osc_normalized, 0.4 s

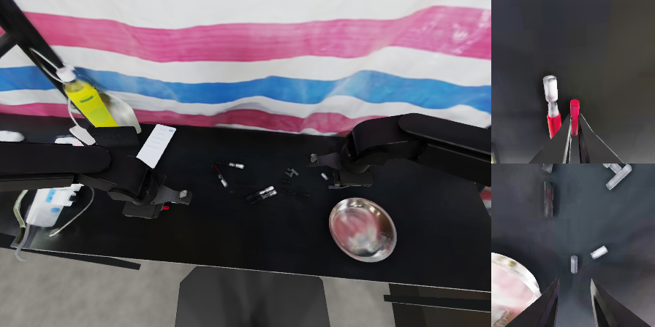R 456 -215 52, 1 0 -100, 100 -7 1, 32. L 404 244 18, 1 0 -100, -99 12 -1, 7. Base. Camera 219 23 556, 50 0 -87, -1 -100 0

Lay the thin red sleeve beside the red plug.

[-0.003, 0.002, -0.006, 0.000, 0.005, 0.000, 0.35, -0.008, -0.012, -0.011, -0.003, 0.005, -0.003, 1.00, 0.000, 0.000, 0.000]
